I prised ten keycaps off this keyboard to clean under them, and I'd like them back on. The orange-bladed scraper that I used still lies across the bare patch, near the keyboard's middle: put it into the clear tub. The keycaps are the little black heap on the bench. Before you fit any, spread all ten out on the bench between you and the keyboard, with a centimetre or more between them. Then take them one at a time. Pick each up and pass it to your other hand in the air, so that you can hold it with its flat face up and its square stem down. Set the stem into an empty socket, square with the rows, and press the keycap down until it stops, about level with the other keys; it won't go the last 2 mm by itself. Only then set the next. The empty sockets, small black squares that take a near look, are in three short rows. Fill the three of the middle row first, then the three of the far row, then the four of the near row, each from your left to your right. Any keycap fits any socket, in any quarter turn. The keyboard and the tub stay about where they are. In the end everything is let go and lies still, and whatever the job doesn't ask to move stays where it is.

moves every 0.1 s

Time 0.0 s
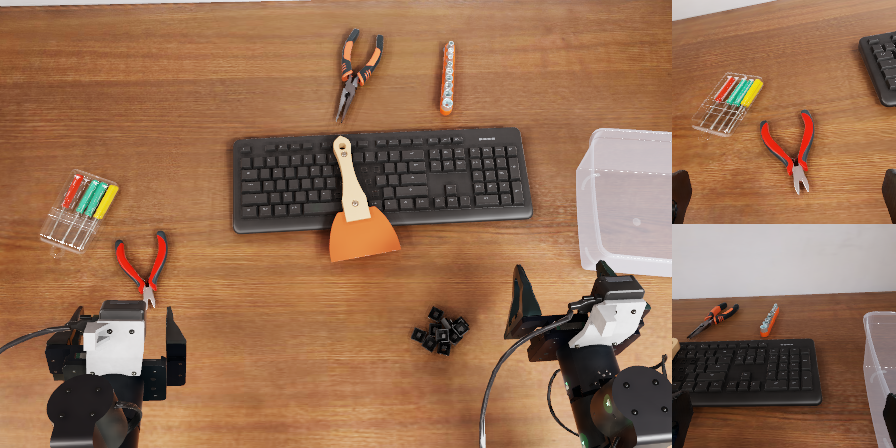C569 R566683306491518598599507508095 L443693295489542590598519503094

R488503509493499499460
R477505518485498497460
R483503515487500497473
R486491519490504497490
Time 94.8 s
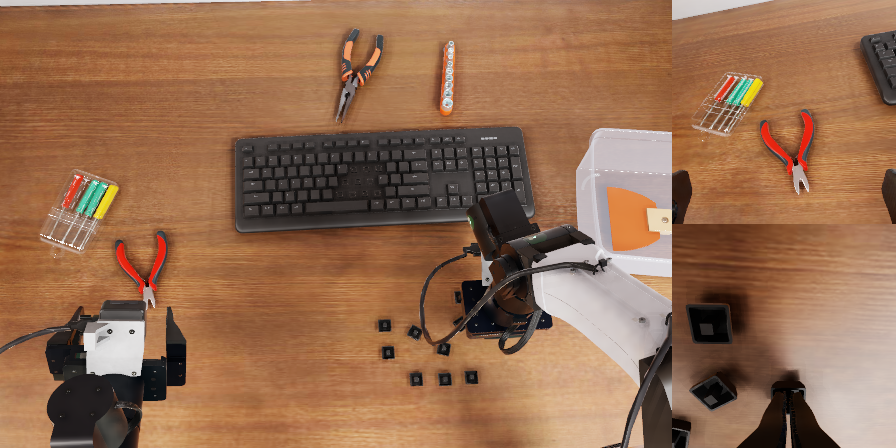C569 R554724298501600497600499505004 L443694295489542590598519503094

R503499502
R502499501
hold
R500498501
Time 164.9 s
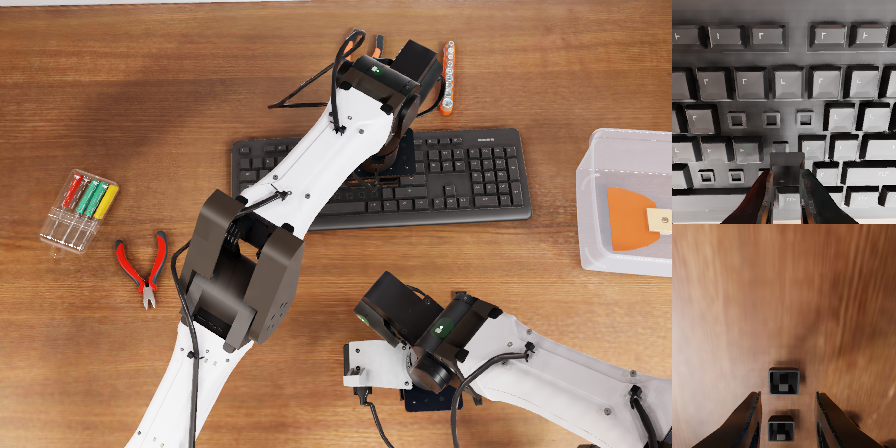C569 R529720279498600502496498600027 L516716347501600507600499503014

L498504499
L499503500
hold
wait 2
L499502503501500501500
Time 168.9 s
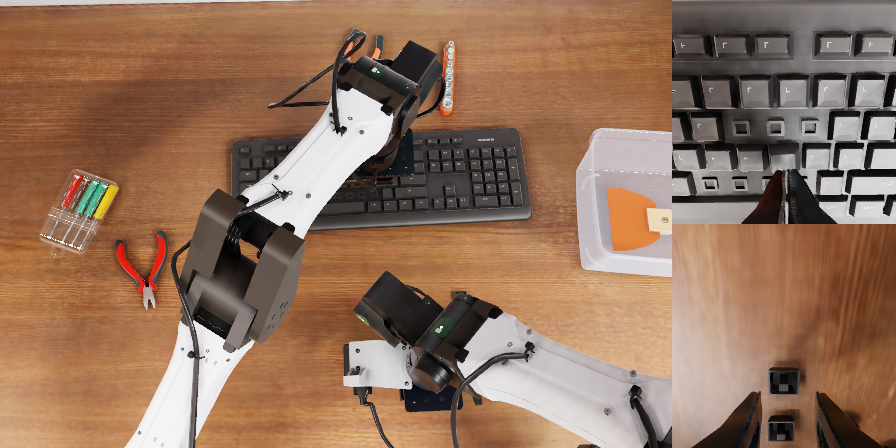C569 R529720279498600502496498600027 L516718347499600509600501503001

L500504499
R500504499499500499500 L500504501
R500507499498500498500 L501500502501500500500
R500509499498500498500 L500502500
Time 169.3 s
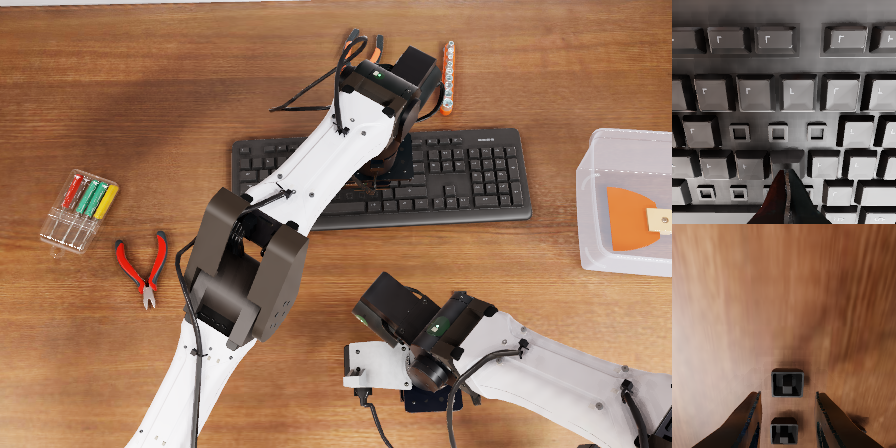C569 R529721278500600501496499600027 L516720347498600507600502503000

R499507500 L500503500
R498507501499500499500 L499505499499500501500
R499509500 L499506499
R499508500 L499506499
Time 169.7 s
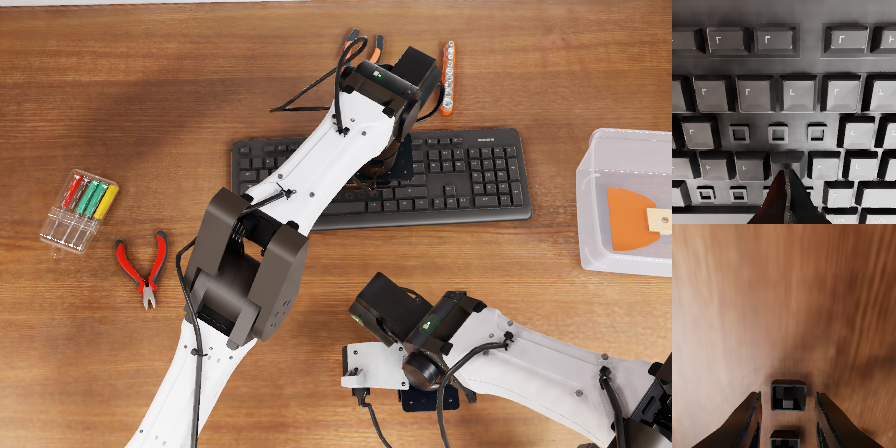C569 R529724278502600499496501600027 L516720347498600507600502503000

R499504500 L499506499
R500503499 L499506499
R500502499 L499505499
R501502499 L499506499
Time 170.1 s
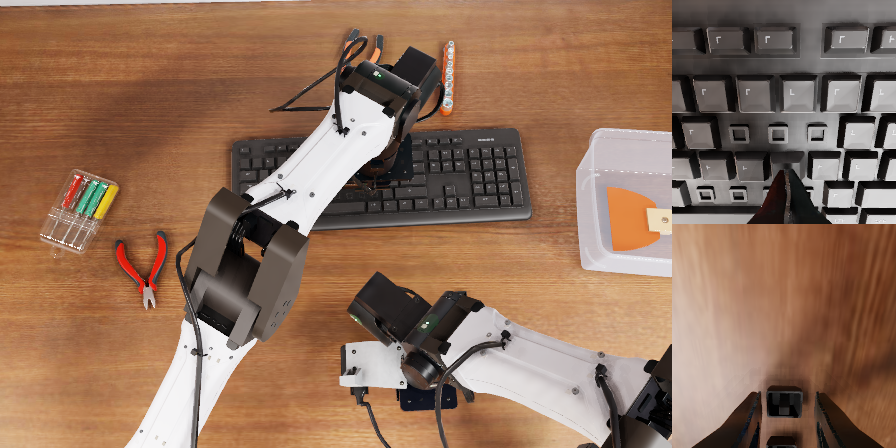C569 R528724279501600500496500600027 L516720347498600507600502503000

R501502498 L499506499
R501502498 L499505499
R502502498 L499505499
R502502498 L499505499
R502502498 L499505499
R503502498 L499505499
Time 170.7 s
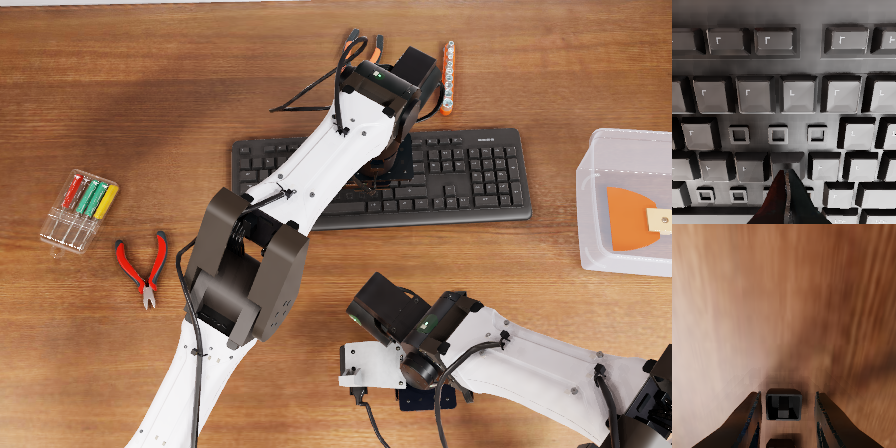C569 R528725279501600500496500600027 L516720347498600507600502503000

R503502498 L499505499
R502501499 L499505499
L499505499
L499505499
L499505499
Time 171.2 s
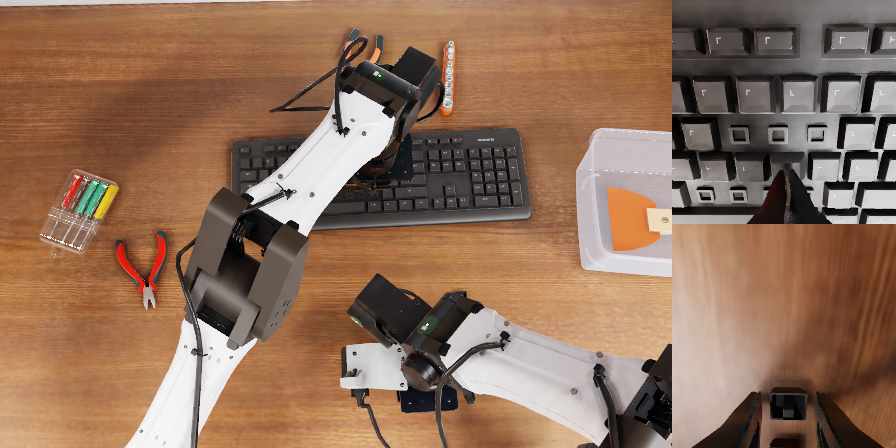C569 R529725278501600499496501600027 L516720347498600507600502503000

R500500500500500499485 L501490501502500499500
R500500500499500499485 L503475504505500497500
R500500501500500500493 L503469505506500496500
L503456504509500494527
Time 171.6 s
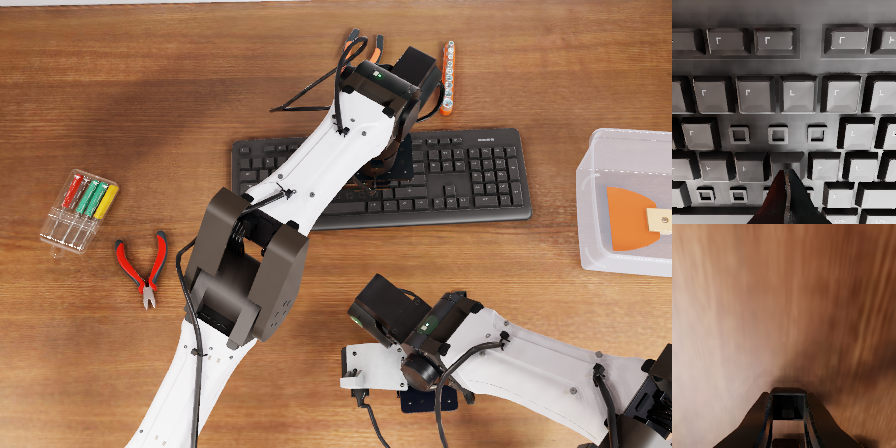C569 R529725278501600499496501600016 L516720347498600507600502503006

L504442503511500491527
L501439495511499484515
R500500501500500500506 L501437491511499476500
R493493506502500503500 L498440482507499471500
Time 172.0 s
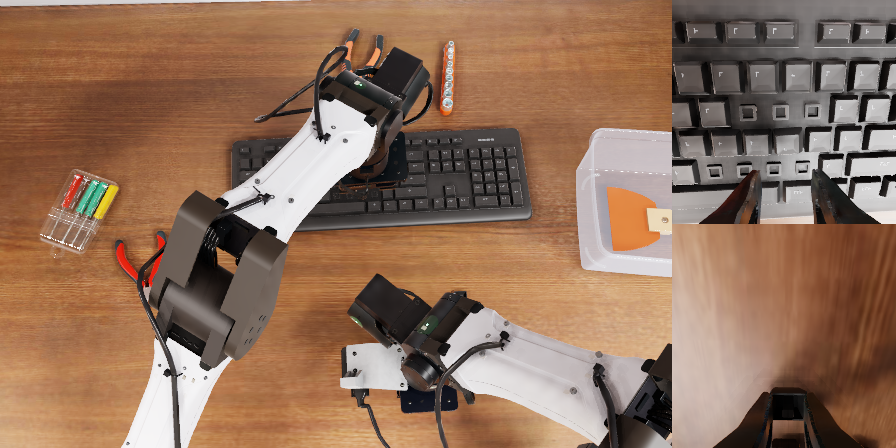C569 R529725278501600499496501600016 L514714345510598515599490504026

R486485511504500505500 L497446477505500470500
R485476512504500507500 L498452473503501469500
R486467512504500508500 L501454471503502469500
R488467510503500515500 L502453471503502468500
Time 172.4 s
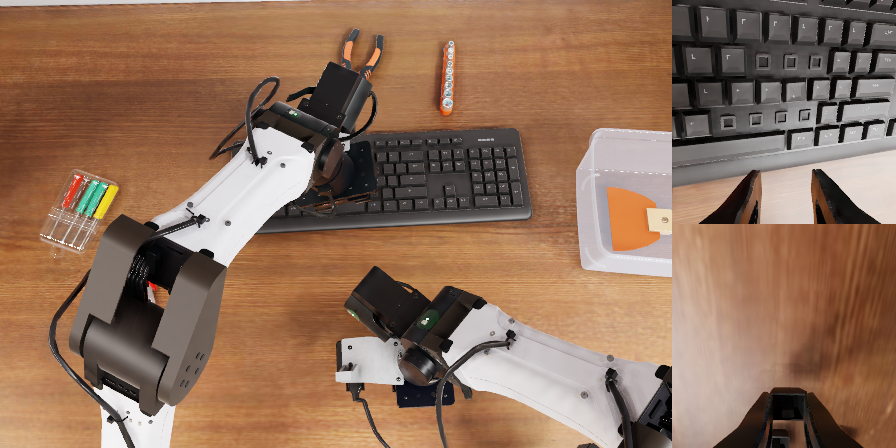C569 R527722280499600500496500600016 L511710339531594516594468506026

R486469512502500522500 L503451471504502468500
R487472511501499525500 L503451470504502467500
R487475507499497526500 L503452470503502467500
R489477502498496526500 L502453469502502467500
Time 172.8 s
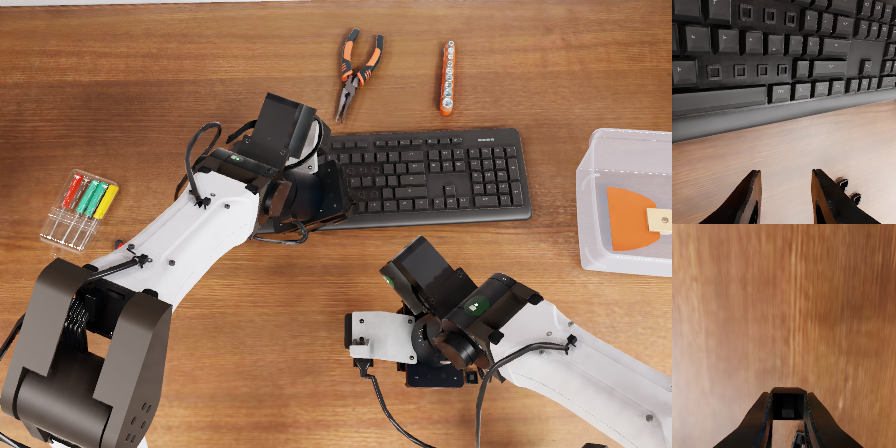C569 R523713285474597503500497600016 L508704330558579519580441506026

R488476501498496527500 L502453469502502467500
R487475500498495528500 L502453468502503467500
R487474500498495528500 L502454468502503467500
R487474500499495528500 L501455469502503467500
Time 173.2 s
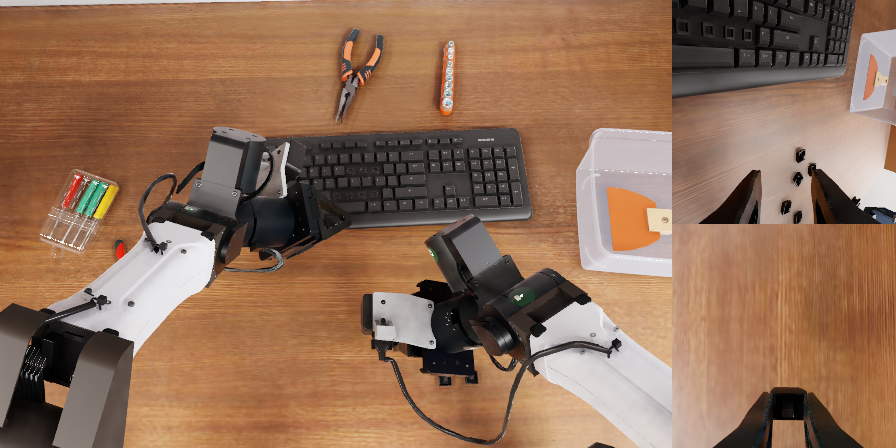C569 R521706287450587501500499600016 L506699323577559522560420504026

R487473500499495528500 L500457468501503468500
R487472499499495529500 L500458468500504468500
R487471499499496529500 L500460468499505469500
R487470499499496529500 L497461463497507470500
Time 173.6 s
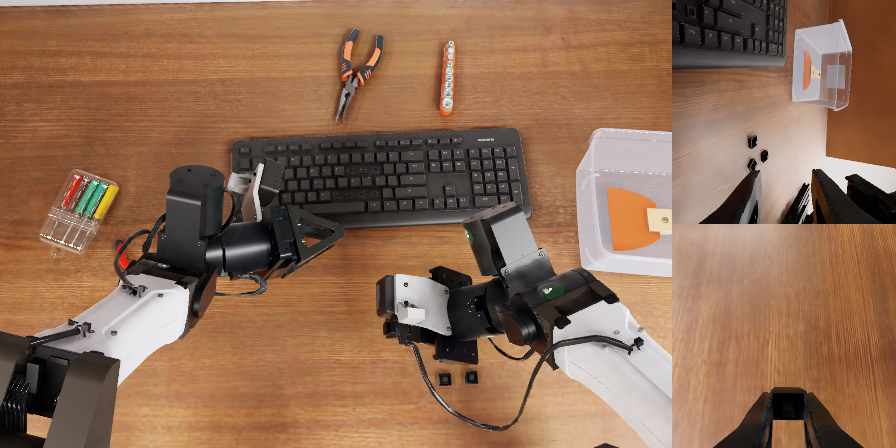C569 R518700290429570501500499600016 L504694317591533526534406500026

R488469499499496529500 L495462459496508472500
R490471498498496527500 L492462453495512477500
R491474496497496524500 L490463449493516482500
R492478495497496521500 L490462450496517485500
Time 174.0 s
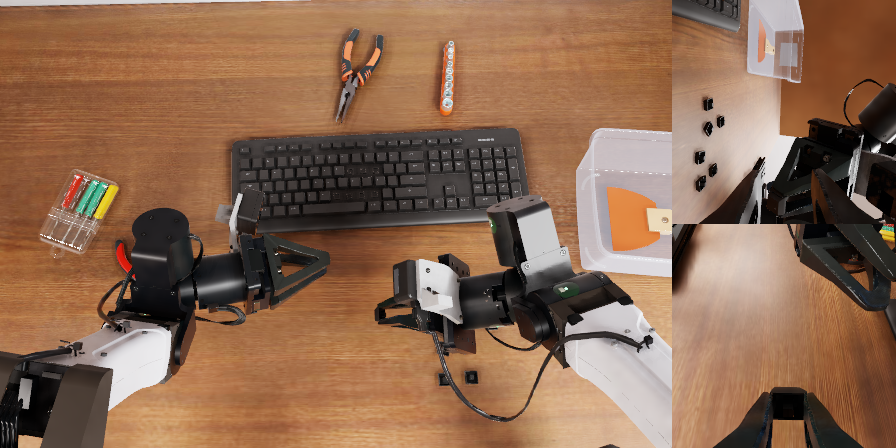C569 R515692293413550500498497600016 L501688306597514519514401504026

R493478496495497522500 L497462455501517486500
R493477498494498524500 L503467458501517487500
R493477497492498526500 L511477469498514492500
R494480494489497524500 L516489479491510496500
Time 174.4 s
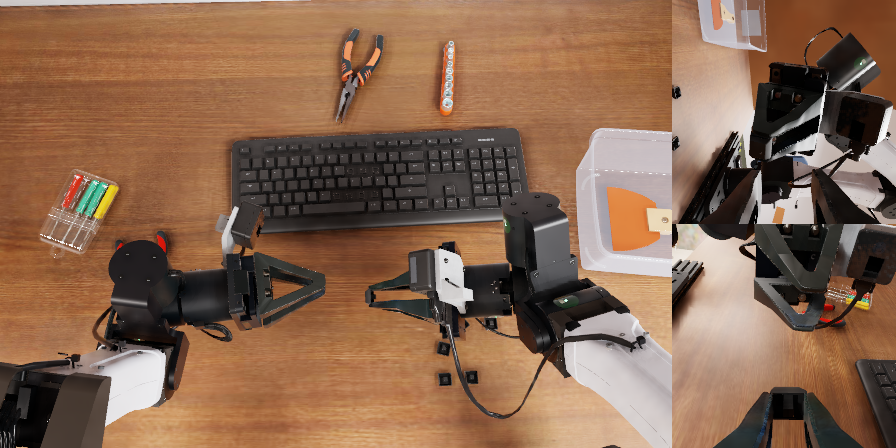C569 R511684296403525502499487599016 L501680298600502509502400498026

R498489489484496516500 L515491485494507498500
R497493488482497511500 L509490490498505499500
R495492492486498509500 L505490493500503499500
R493494493486498507500 L503489494502503499500
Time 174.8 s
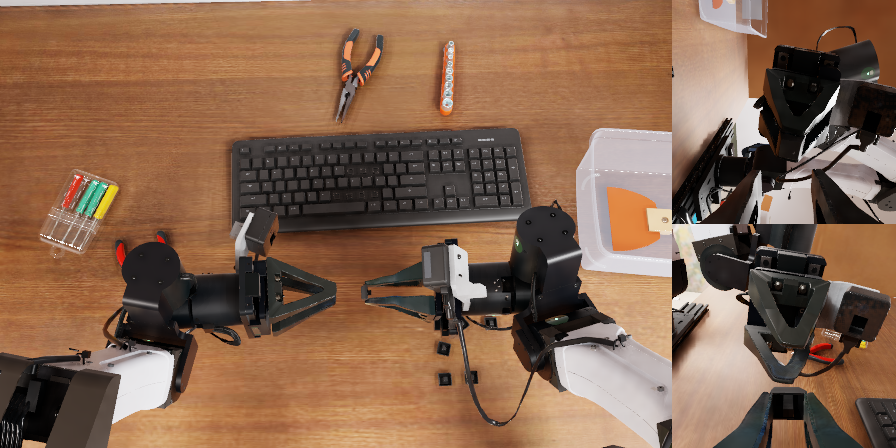C569 R510680296401511500499489599016 L503681296600502505502400504026

R493498493485498505500 L503488494503502499500
R493499493487498504500 L503488494503502499500
R493498495488499504500 L503488494503503499500
R493498496490499504500 L502489495503502499500
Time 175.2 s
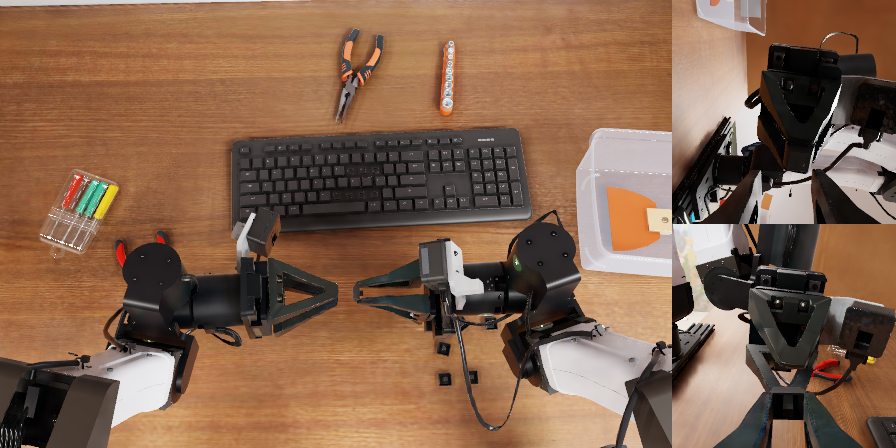C569 R508678295400502497497493600016 L504680296600502505502400503026

R494499497490500502500 L501491497503502499500
R497502498490501500500 L501494498
R498500498494501500500 L501497499
R499500499497501500500 L501497499
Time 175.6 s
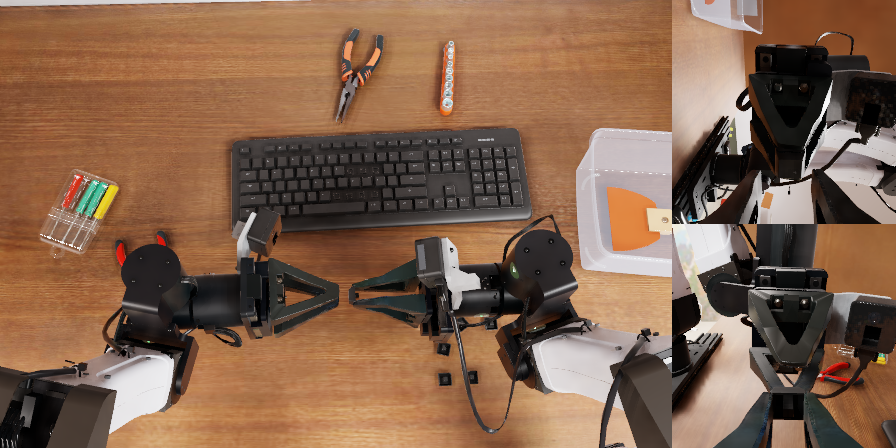C569 R507678294400501496496500600016 L504679295600502504501400503026

L500498500
L500498500
L500498500
hold
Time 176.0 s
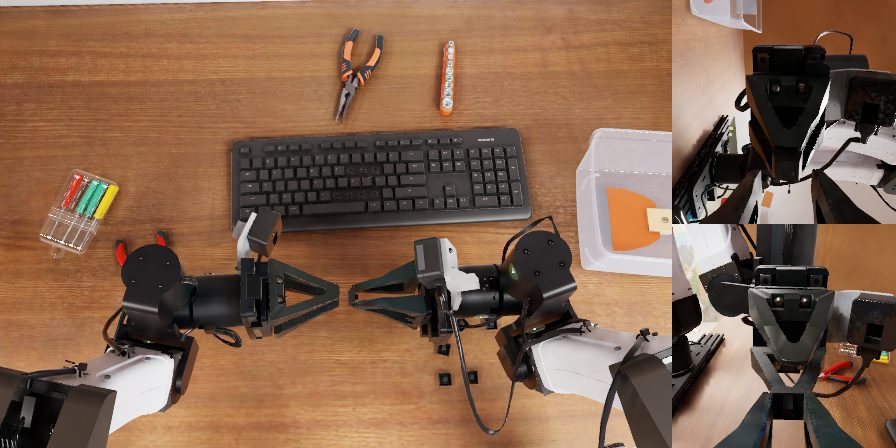C569 R507678294400501496496502600016 L504679295600501504501400502026

hold
hold
hold
hold
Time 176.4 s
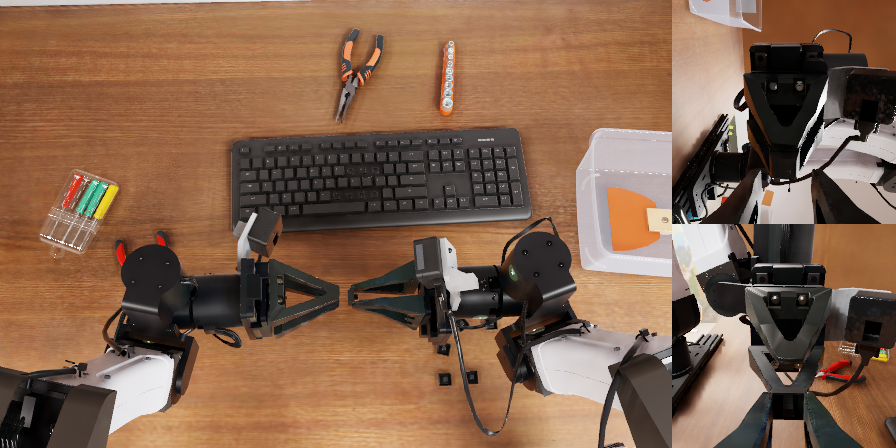C569 R507678294400501496496502600016 L504678295600501503501400502026

hold
hold
hold
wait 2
L503501500
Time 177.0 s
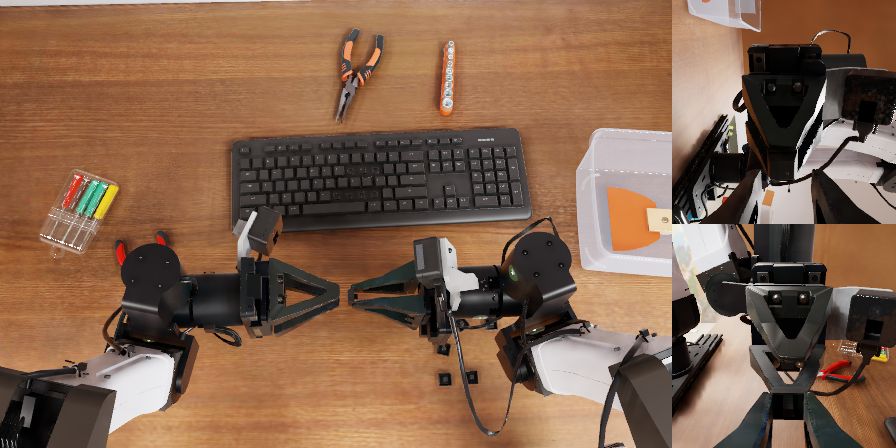C569 R507678294400501497497502600016 L504678295600501503501400501026

L506502500
L507503500
L507504502
L507505504498498500500
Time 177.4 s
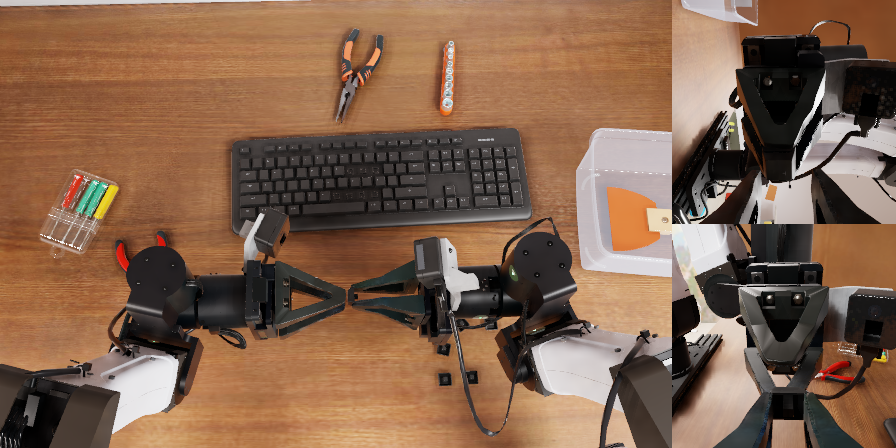C569 R507678294400501497497502600016 L506677293600500501500400499026

L505505505497497500500
L503505505496497501500
L502505505496497501500
L502504504497497501500
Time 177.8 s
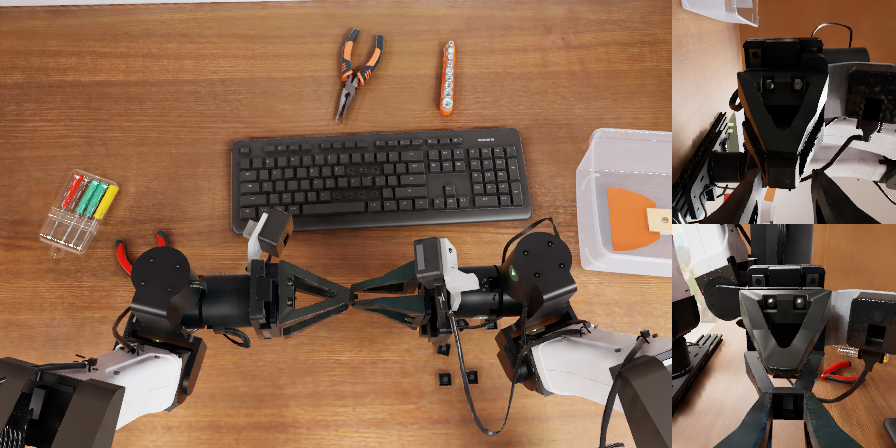C569 R507678294400501497497502600016 L507678294600501501501400500026

L501503503498498500495
L501503503499498500495
L501503503498498501494
L501504502498499501494
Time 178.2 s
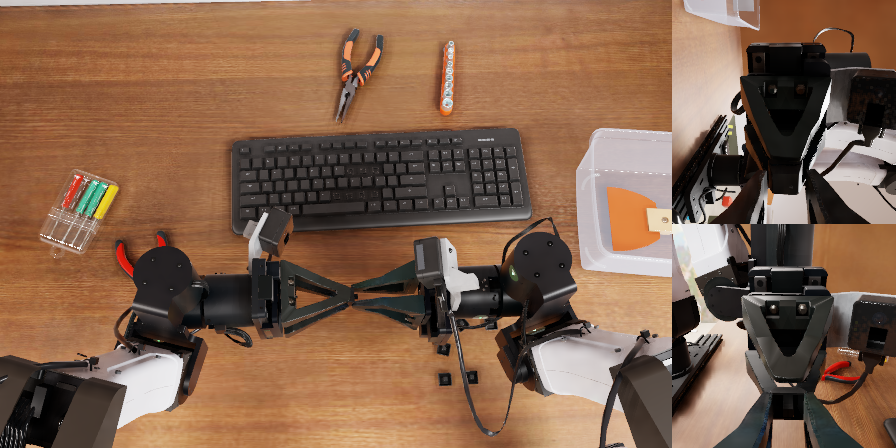C569 R507678294400501497497502600016 L507678295600501503501400502019

L500502501500499500494
L500500500502499500494
L500501500500500500494
L500501500500500500494
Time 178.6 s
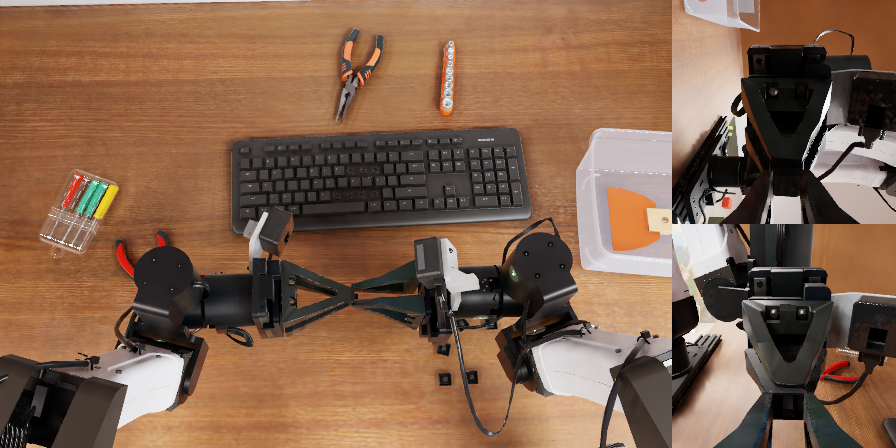C569 R507678294400501497497502600016 L507678295600501503501400501015

L500501500500500500495
L500501500500500500495
L500501500500500500507
hold
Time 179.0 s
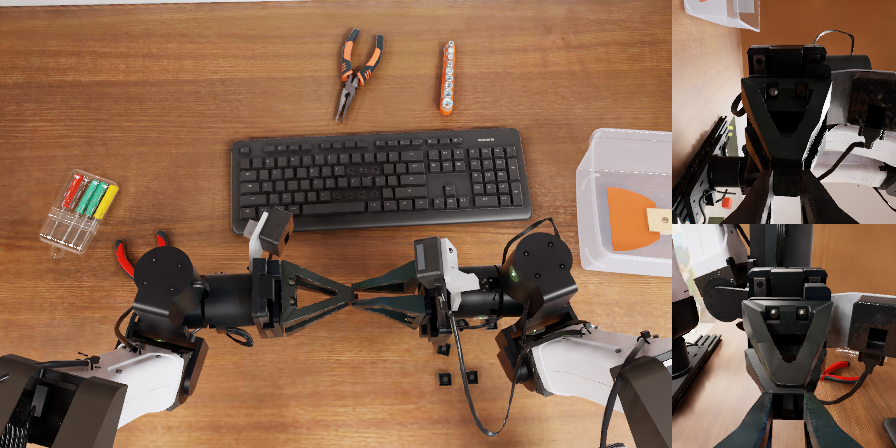C569 R507678294400501497497502600016 L507678295600501503501400501015

hold
hold
hold
hold
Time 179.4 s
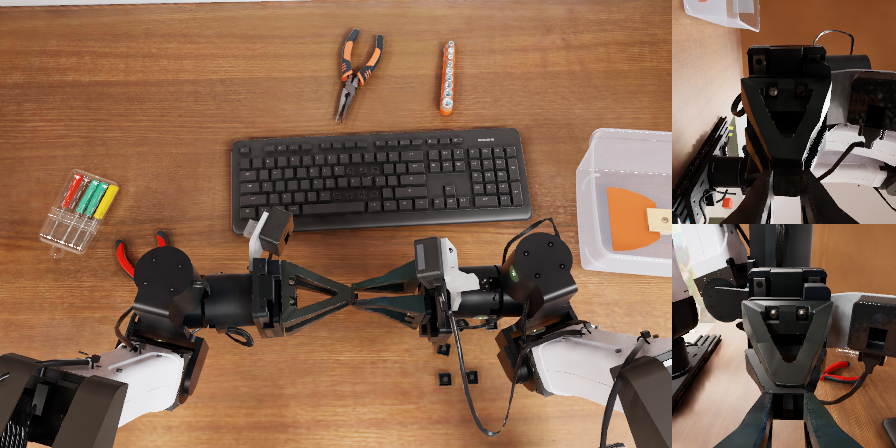C569 R507678294400501497497502600016 L507678295600501503501400501015

R500500500500500500514
R500500500500500500511
R500500500500500500505
hold
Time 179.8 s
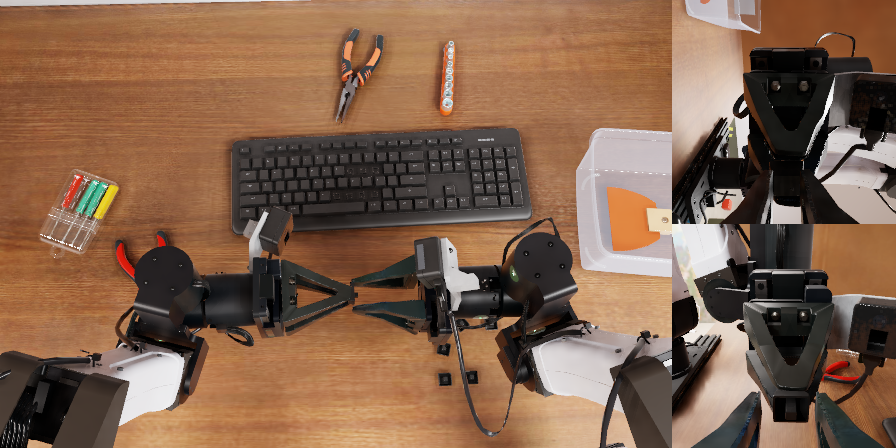C569 R507678294400501497497502600027 L507679295600501504501400501015

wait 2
R508502500500500499500 L494502502500500503500
R516504500499501497500 L489504506500500507500
R519508498501502490500 L491502517506500512500
R519509497505502485500 L495495528516501516500
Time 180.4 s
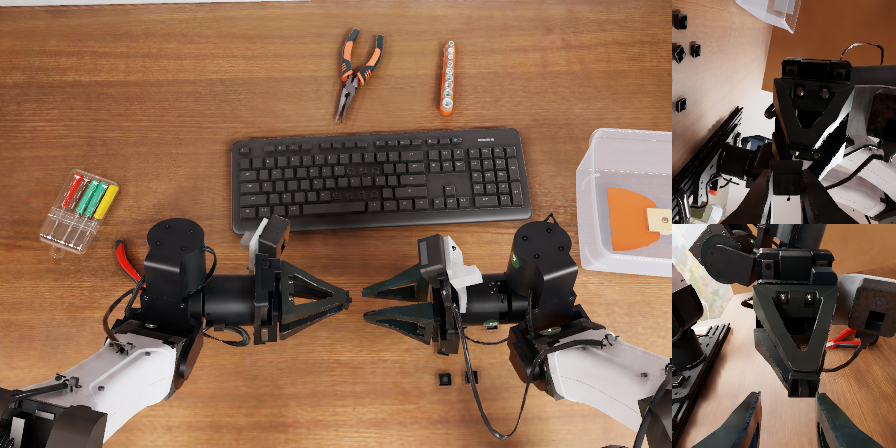C569 R510683293400509498500519598027 L506685296599513502512403522015

R515501500518500484500 L499495534523502518500
R513498509526500484500 L499498539527502520500
R513504512525501482500 L500505541523502521500
R514509512522502480500 L500512540518501523500
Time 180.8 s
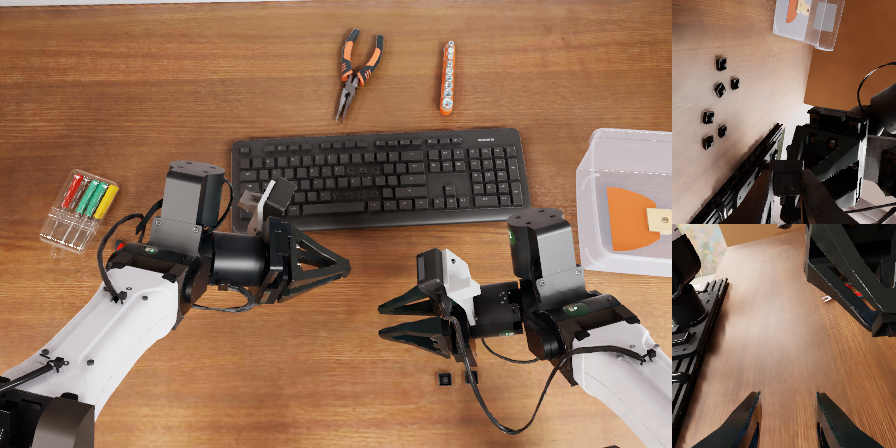C569 R515688289406533497504519598027 L506687306593536502536407512015

R515511512518502478500 L502514538514501524500
R516512512514503477500 L502514537511501525500
R516513511512503476500 L501515538509501525500
R516513510510503476500 L500516538507500525500
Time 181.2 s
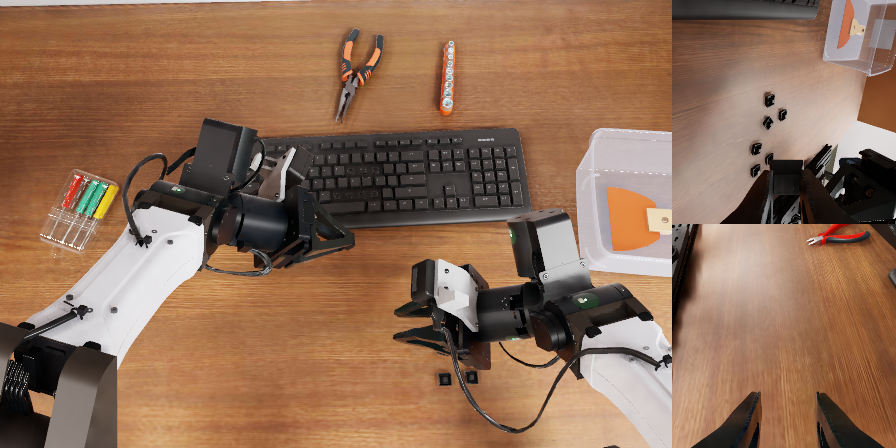C569 R520694289417555502510511599027 L507692316581559503559419506015

R516514509508503476500 L499517538506499525500
R516514509506504476500 L499517537505499526500
R516514508505504476500 L498517537505499526500
R516513508505504475500 L498517537505499526500
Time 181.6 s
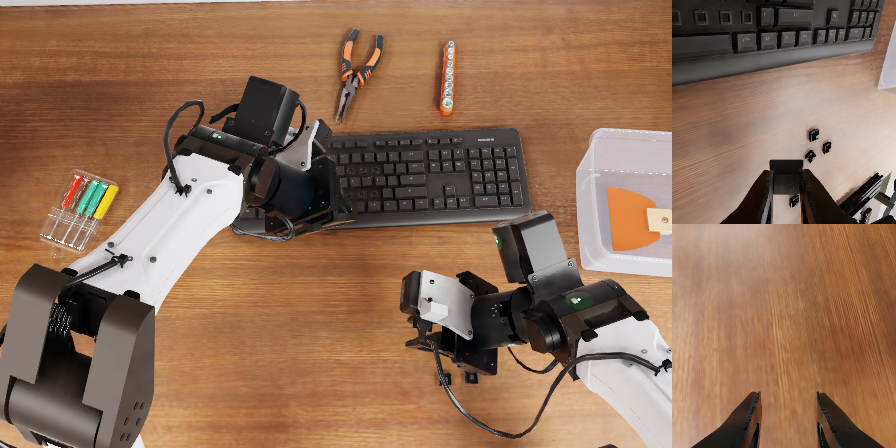C569 R525701288434575504513506599027 L509698327562578503578438504014

R517513508504505475500 L497517537504498526500
R518513508503507475500 L497517537504498526500
R518514508502507475500 L497516537504498526500
R518515508502508475500 L496516537503498526500
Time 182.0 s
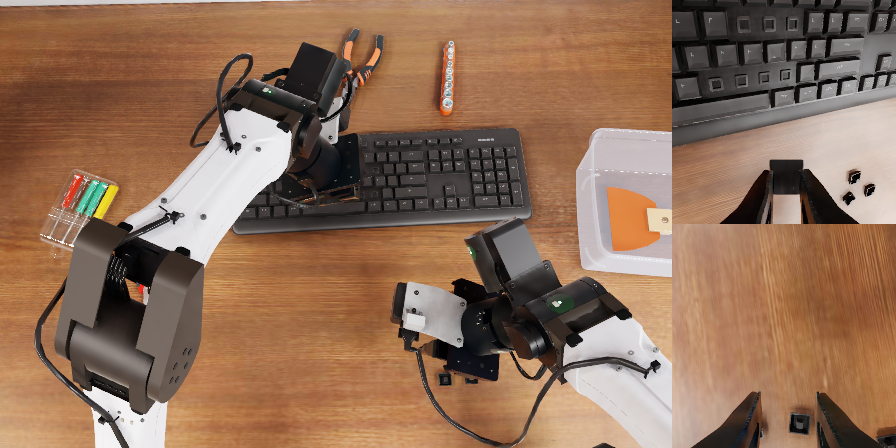C569 R529706287456590506516502599027 L510703336539592504592461503014

R519516508501508475500 L496516537503497526500
R519515507501508475500 L495517538504497526500
R517514508502508476500 L495517535504497526500
R514511508503507478500 L495515531504496524500
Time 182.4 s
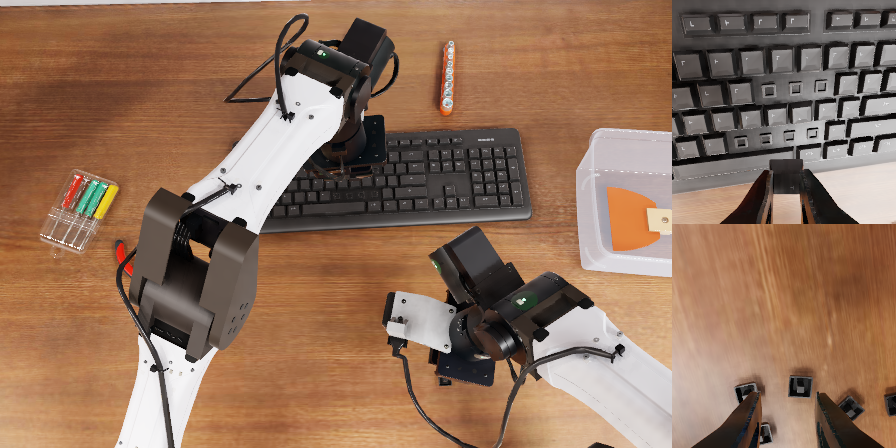C569 R534713287481598506520498598027 L511709346514599503599486501014

R511507508503507482500 L494512524504496519500
R508507509501505488500 L494512517504496512500
R505508509500504493500 L494511512503496506500
R503509506499503495500 L494511508502496504500
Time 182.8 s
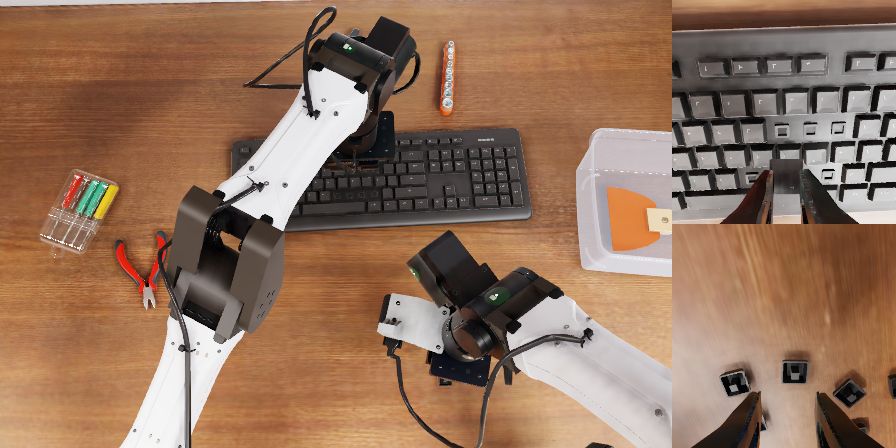C569 R537716287494600506523496597027 L510712350502600506600498501014

R502507505499502497500 L496511506501497502500
R500507506499502498500 L497512506501497502500
R500507505499501498500 L496514503500497502500
R500508505498501498500 L496517502499497502500
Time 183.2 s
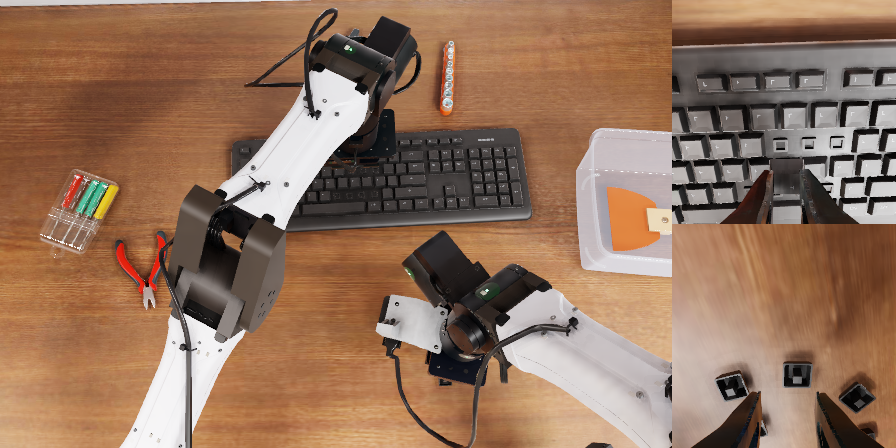C569 R538719287497600503524498597027 L511713352502600509600498501014

R500506505 L495517500498497502500
R499504506 L494517498497497503500
R499501506 L494516497497497503500
R499500505 L494514498497497503500
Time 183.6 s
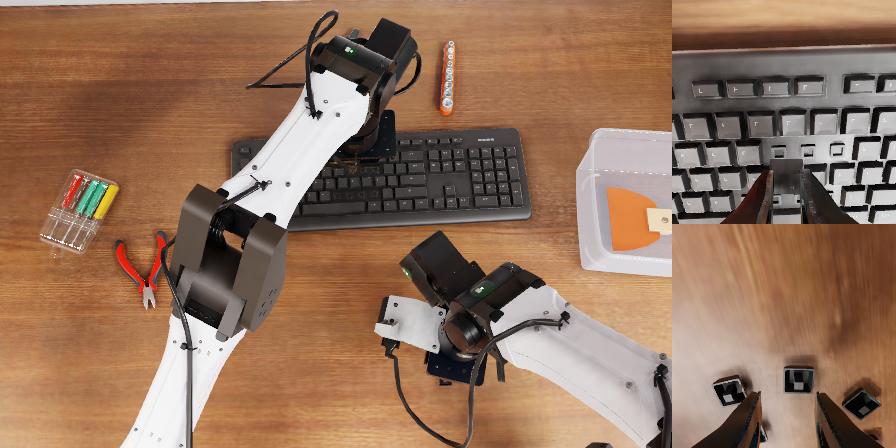C569 R538720287498600502523499597027 L511714353502600509600498501014

R499500505 L494512498498497502500
R499500505 L494512498498497502500
R499500505 L495510498498497502500
R499500505 L496505500
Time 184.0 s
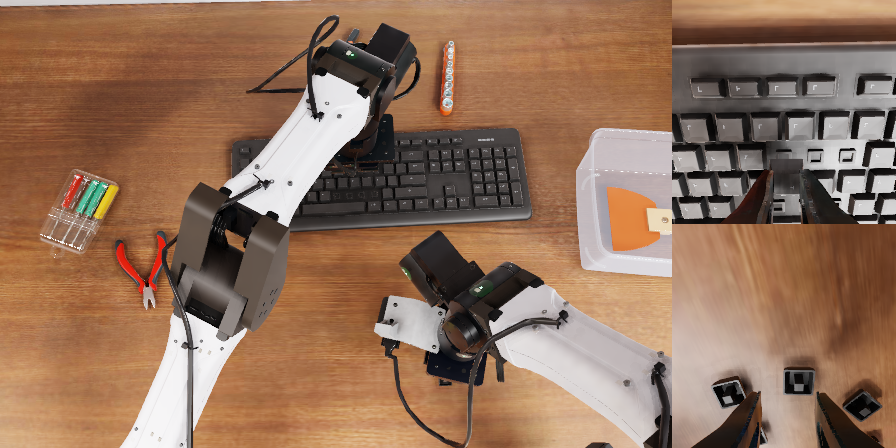C569 R538721287498600502523499597027 L510717352500600508600499503014

R499499504 L497503500
R499498504 L498500501
R499499503 L498498501
L499498500
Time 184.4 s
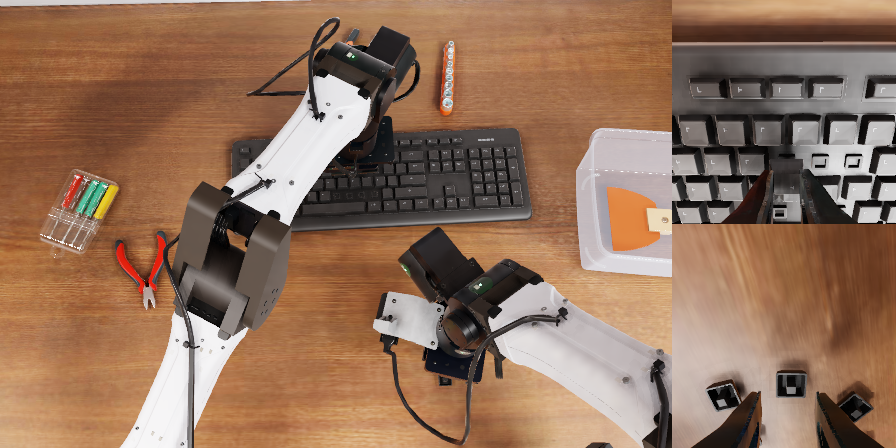C569 R537720288498600502524498597027 L510718352500600507600500504014

L500498500
L500498500
L500498500
L500498501
L500498501
L500498501
L501498501
L501498501
L501498501
L500500501
L500501501
L500503499
L499505499499501501500
L499505498
L499504499
L500505499
L500505499
L500504499
L499504499
L499502500
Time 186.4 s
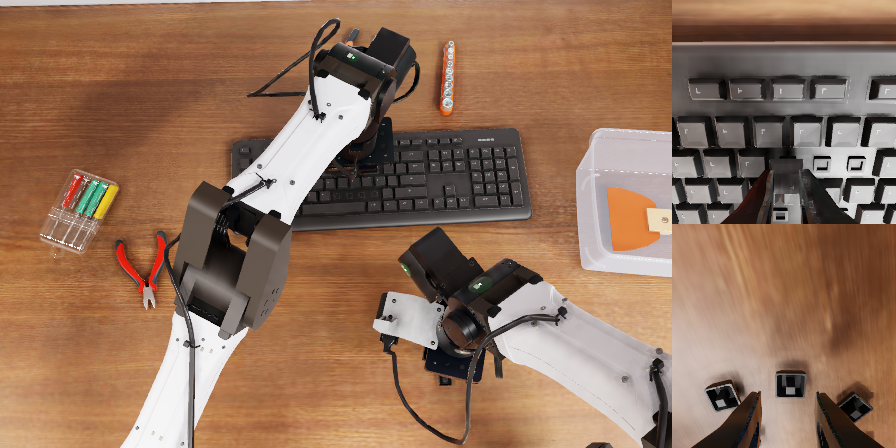C569 R537720288498600502524498597027 L510719352499600507600501504014

L499502500
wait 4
L501501500
hold
L500502500
hold
L500502499
L500502499
L500502499
L500502499
L500502499
hold
L500502499
hold
hold
hold
L500501499
L500501498
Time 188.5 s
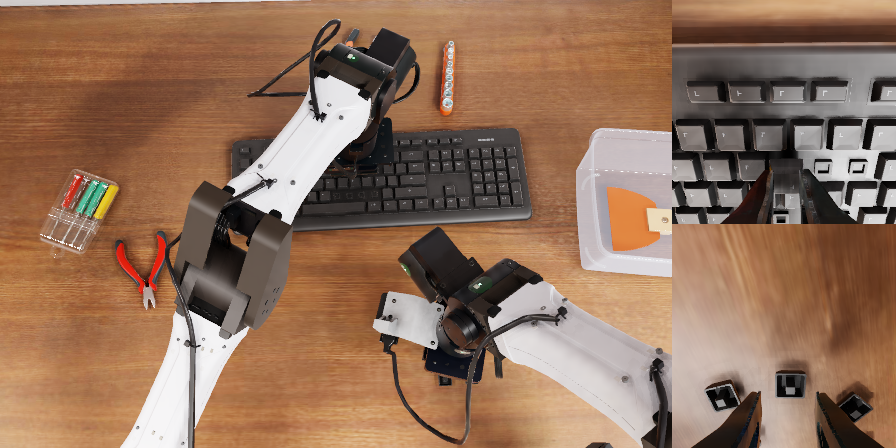C569 R537720288498600502524498597027 L510719352499600507600501503014

L501494501501500499514
L502486503503500498506
L503479504504500497500
L503474505505500497500
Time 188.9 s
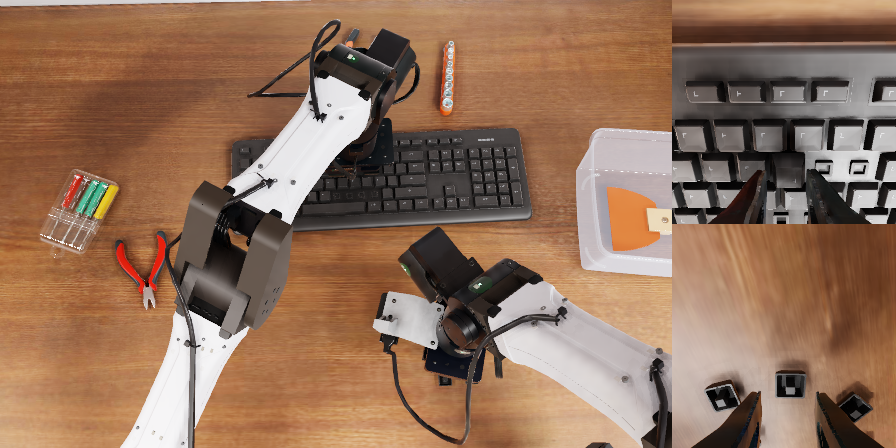C569 R537720288498600502524498597027 L510719352499600507600501503021

L503468506506500496500
L504463506507500495500
L505460507508500495500
L505456507509500495500
L505458507508500495500
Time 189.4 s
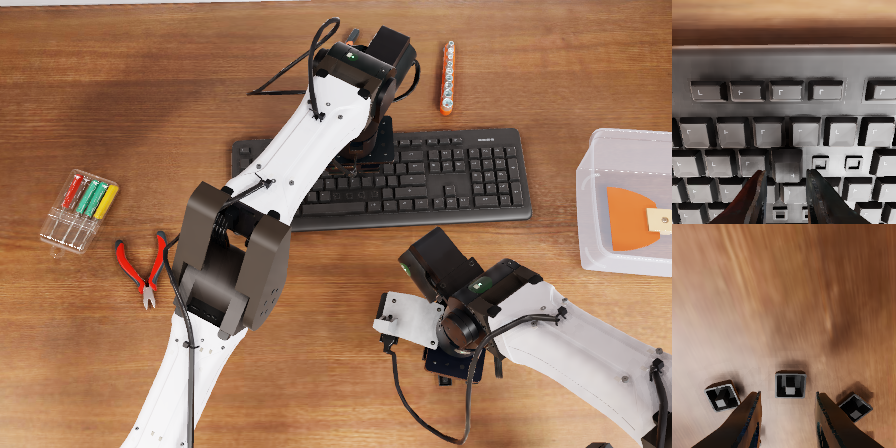C569 R537720288498600502524498597027 L510717352500600508600500503021

L504461506508500495500
L503467505506500496495
L503471504505500496495
L502477503504500497494
